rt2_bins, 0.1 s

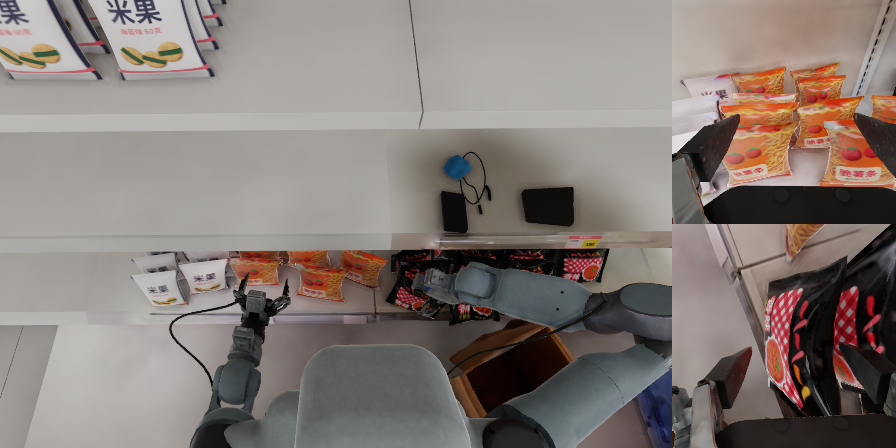R 402 -204 89, 21 26 -94, 95 -30 13, 84. L 416 222 232, 95 -13 -30, -14 -99 -3, 101. Camera 22 37 1323, 45 0 -89, -1 -100 -1

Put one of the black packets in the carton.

0 127 128 122 128 130 128 76 128 128 128 128 128 128 0
